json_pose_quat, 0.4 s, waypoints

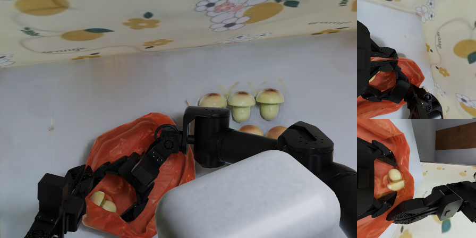R 175 238 20, -50 77 -39, 75 61 23, 89. L 267 249 86, 66 -28 -69, -39 -92 0, 1. Camera 119 55 1105, 22 -3 -97, -14 -99 0
{"right": {"position": [0.175, 0.238, 0.020], "rotation": [0.448, -0.299, -0.779, -0.322], "gripper": 0.089}, "left": {"position": [0.267, 0.249, 0.086], "rotation": [0.077, 0.902, -0.181, 0.384], "gripper": 0.001}}

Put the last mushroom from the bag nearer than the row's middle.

{"right": {"position": [0.174, 0.239, 0.020], "rotation": [0.448, -0.298, -0.779, -0.323], "gripper": 0.048}, "left": {"gripper": 0.000}}
